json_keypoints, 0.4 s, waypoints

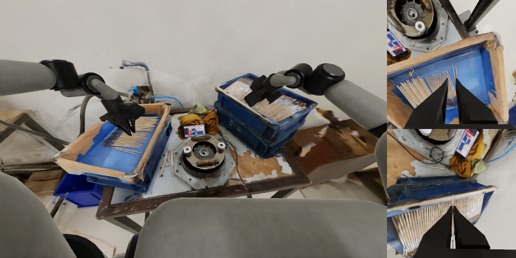R 560 -191 278, 43 18 -88, 67 59 45, 3. L 404 292 245, -18 -22 -96, -90 44 7, 15. Base. Camera 66 60 607, 70 1 -71, 1 -100 0
{"right": {"points": [507.9, -212.7, 384.2, 552.3, -197.5, 273.1, 567.5, -183.9, 283.5]}, "left": {"points": [426.1, 318.9, 360.0, 388.5, 299.8, 246.2, 420.2, 284.3, 243.9]}, "base": [0.0, 0.0, 0.000]}

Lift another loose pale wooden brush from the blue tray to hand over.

{"right": {"points": [527.9, -239.2, 390.9, 576.8, -235.8, 280.9, 591.8, -226.0, 289.7]}, "left": {"points": [415.8, 341.4, 326.5, 376.8, 318.3, 213.9, 410.8, 306.9, 210.2]}}
